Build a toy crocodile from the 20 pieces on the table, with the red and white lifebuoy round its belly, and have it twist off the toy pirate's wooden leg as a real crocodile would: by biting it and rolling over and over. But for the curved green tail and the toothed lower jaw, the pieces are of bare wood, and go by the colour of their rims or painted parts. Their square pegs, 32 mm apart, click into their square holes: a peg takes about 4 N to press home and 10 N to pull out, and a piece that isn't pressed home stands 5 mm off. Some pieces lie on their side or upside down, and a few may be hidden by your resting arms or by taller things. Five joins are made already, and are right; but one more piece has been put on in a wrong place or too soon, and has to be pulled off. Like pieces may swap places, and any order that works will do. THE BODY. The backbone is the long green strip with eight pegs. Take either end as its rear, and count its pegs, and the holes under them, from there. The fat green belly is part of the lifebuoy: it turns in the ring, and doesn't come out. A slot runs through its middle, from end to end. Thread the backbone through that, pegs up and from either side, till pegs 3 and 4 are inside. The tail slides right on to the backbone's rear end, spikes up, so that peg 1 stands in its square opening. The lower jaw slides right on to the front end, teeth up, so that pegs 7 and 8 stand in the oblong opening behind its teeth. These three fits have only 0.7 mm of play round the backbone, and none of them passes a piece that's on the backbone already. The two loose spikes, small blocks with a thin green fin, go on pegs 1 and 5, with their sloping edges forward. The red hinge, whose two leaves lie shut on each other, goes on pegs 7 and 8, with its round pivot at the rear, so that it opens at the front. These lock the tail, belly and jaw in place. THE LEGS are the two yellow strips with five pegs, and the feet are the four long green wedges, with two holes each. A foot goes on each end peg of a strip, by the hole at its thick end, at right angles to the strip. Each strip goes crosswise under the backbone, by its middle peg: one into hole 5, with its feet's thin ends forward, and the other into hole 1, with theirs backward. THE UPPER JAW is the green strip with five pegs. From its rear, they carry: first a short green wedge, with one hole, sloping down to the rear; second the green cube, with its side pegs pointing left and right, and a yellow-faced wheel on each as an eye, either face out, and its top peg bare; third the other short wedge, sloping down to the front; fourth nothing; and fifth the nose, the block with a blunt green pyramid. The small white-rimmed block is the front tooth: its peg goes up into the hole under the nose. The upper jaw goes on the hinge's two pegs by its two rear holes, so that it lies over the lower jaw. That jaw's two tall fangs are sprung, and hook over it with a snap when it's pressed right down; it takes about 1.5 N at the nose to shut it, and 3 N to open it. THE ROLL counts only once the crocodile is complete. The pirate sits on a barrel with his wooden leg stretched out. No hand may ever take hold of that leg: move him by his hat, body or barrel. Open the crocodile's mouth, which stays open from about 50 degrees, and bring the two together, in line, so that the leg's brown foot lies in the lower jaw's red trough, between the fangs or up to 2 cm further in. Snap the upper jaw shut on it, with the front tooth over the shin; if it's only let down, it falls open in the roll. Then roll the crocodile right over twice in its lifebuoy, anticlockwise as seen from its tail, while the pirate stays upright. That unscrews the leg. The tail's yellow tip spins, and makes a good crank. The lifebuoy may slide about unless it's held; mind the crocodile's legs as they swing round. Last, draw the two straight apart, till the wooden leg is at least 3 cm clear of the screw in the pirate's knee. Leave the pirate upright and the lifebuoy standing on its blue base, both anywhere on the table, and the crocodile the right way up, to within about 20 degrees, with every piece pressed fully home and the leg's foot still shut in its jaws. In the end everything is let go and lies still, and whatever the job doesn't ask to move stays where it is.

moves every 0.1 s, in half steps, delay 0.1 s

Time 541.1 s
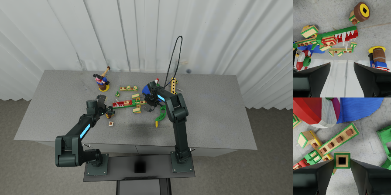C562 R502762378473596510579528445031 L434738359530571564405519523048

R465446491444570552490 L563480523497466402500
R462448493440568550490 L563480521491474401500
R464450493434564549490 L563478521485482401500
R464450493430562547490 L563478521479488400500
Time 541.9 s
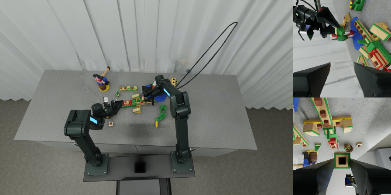C562 R489744376423563488503485401031 L458735366573526563481597482048

R466444500444528530490 L581476520453522426500
R476456500460518521490 L583482520451526436500
R486474501479510511490 L565488519469518462500
R492484501492504505490 L543496515485506483500
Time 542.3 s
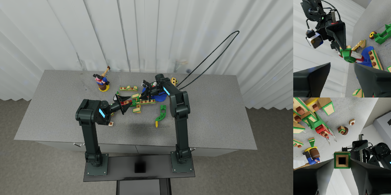C562 R483735376412546484491451413031 L474732370589505546519586453048

R496490502 L519498509
R498492502 L506502506
R498492502 L498502504
R498492502 L498504502
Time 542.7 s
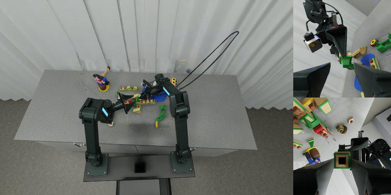C562 R483735376412545484490450414031 L477731371589504545521585451048

R498492502 L498504502
R498494502 L498502502
R500496502
hold
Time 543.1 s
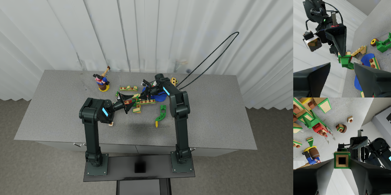C562 R483734376412544484491450414031 L477731372589504546521585451048

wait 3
L510506503498500500500
L522510506496498500500
L529508510
L527504512
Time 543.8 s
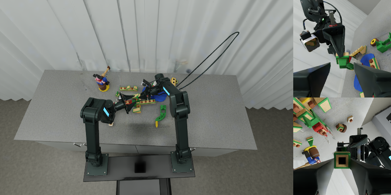C562 R483734376412544484491451414031 L480733372588505546521584451048

L521502514
L517502509
L513502509
L513502509
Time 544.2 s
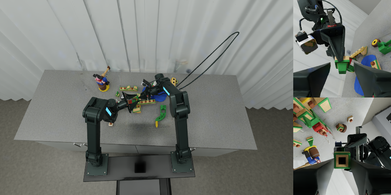C562 R483734376412544484491451414031 L483733374588505547521584451048

L513502509
L512502507
L508504505
L506502504
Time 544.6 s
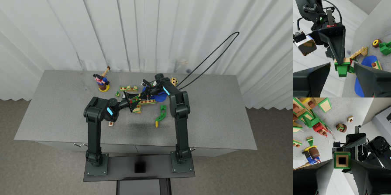C562 R483734376412544484491451414031 L485733375588505547522584451048

L506502502498500498466
L504502502498500498466
L502500500498500500479
L502500500498500500485
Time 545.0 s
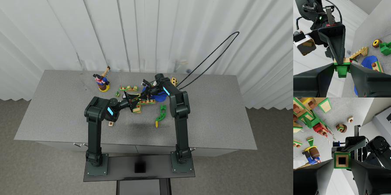C562 R483734376412545484491451414031 L486733375588505547522584451031

L502500500498500500485
L500500500498500500485
hold
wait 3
R498500500500500500519
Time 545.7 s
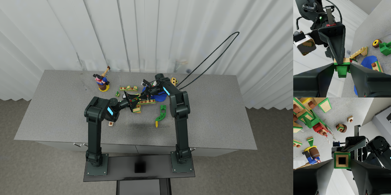C562 R483734376412544484491450414031 L486733376588505547522584450031

R498502500500500500519
R500502500500500500515
R500504500
R500504500
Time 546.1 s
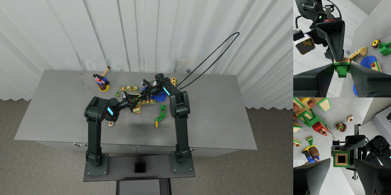C562 R483734376411544484491450414049 L486733375588505547522583449031

R500504500
R500504500
R502504500
R502504500
R502504500
R502504500
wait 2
R512498501
R522492502
R554476508500500496500
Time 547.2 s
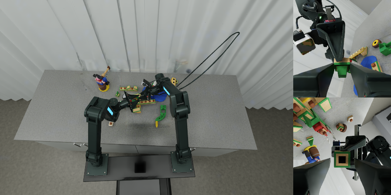C562 R484733376412544484491451414049 L486733375588505547522584450031

R577464512502502494500
R608474500508510475500
R626488483511516459500
R630500473518522443500 L485494517503496508490
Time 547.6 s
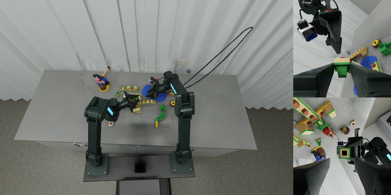C562 R503729377418557492479456413049 L486733375588505547522584450031

R629514467521528435500 L472490532507492515490
R625526465521530429500 L441508564519480538490
R622526471523532430500 L424530583526472556490
R625528469523532430500 L417550588529472574490
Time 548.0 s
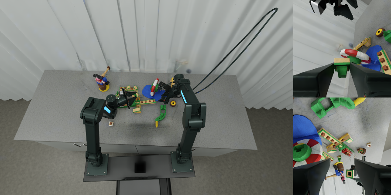C562 R526733369449585512451482415049 L477733385581515557510592462031

R629528467525532430500 L424558579528478584490
R625524469522528439500 L431560567521490592490
R618520473520524447500 L433558563517496595490
R585512484514516467500 L434558559511504597490
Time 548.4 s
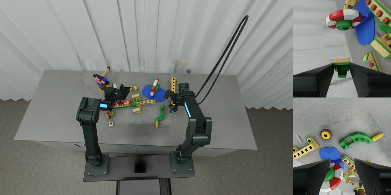C562 R546738362485595527437511423049 L465741398562539568470592475031

R557504492511508481500 L436560555507510599490
R526498502509504493500 L434568553497518598490
R510494505504502496500 L434570551491524598490
R502494506 L434578547483530593490
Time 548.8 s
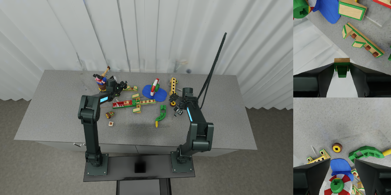C562 R556740359498595531434522428049 L453751412533567566417554485030

R502494506 L433586545479536591490
R500496504 L444600532474536578490
R500494504 L452608521475534566490
R500494504 L473582506481520539490
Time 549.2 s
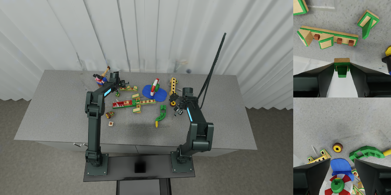C562 R556740360498595531434523428049 L443767421508584554400508502030

R500496504 L488552495489508517490
L500518498
L502506502
L500506502
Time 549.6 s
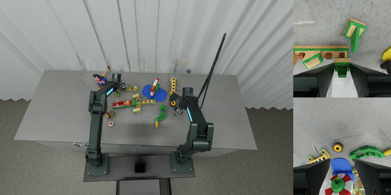C562 R556739360498595532434523428049 L441772420504587550400501506030

L500508500
L500506500
L500506500
hold
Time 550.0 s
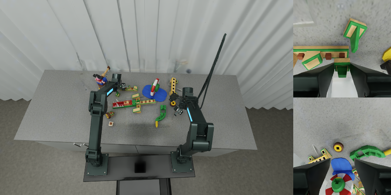C562 R556739360498595532434523428049 L441773420504587549400500506030

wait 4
L500504498
L500508496
L500508496
L500508498
L500506500
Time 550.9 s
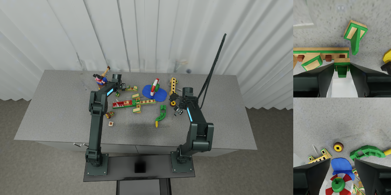C562 R556739360498595532434523428049 L441774420503587549400500506030

L500506500
L500506500
L498506500
L498510500
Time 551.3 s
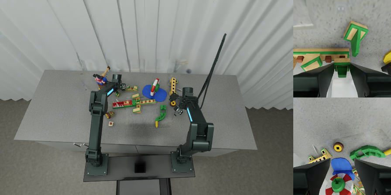C562 R556739360498595532434523428049 L441775420503587549400500506030

L500512498
L500508498
L498508496
L500506496
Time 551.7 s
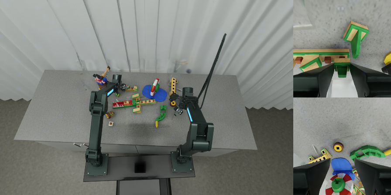C562 R556739360498595532434523428049 L441776420503587550400500506030

L500504498
hold
hold
hold
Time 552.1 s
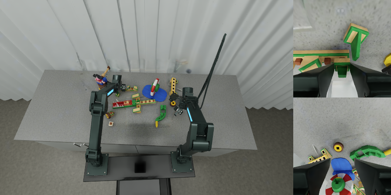C562 R556739360498595532434523428049 L441776420503587549400500506030

hold
L498506496500498500490
L499514490498496502490
L499516488
L497520484
L497526482492498501490
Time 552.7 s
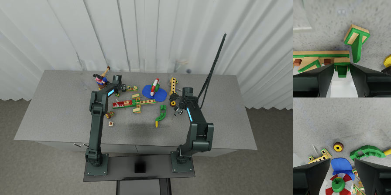C562 R556739360498595532434523428049 L441777420502586550400500505030

L498530478490500501490
L496534474488500501490
L496534472486500501490
L494538468484500503490
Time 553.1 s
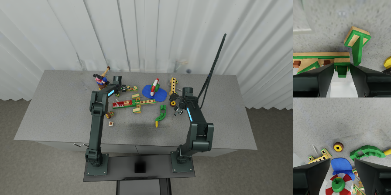C562 R556739360498595532434523428049 L441778419502586551400500504030

L494542466484500503490
L495546462482500503490
L495550460482500503490
L495554456480500503490
L495554456480500503490
L495554456480500503490
L495554456480500503490
L495554456480502503490
L495554458480500501490
L495554458480500501490
L493552457480500503490
